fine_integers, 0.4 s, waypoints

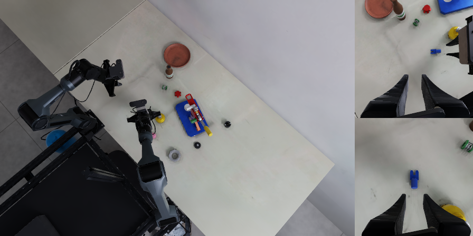R 243 144 52, 26 45 -86, 86 -51 0, 29. L 238 283 226, 36 -10 -93, -53 -84 -12, 23. Camera 105 -255 1337, 18 20 -96, 73 -68 0
24299,14368,5209,-24233,-13870,-6724,2911,23815,28329,22555,-29474,8774,-6036,2314

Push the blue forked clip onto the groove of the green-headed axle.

24487,14873,5311,-24210,-13760,-6855,2926,23862,30028,24867,-30411,5332,-7152,2298
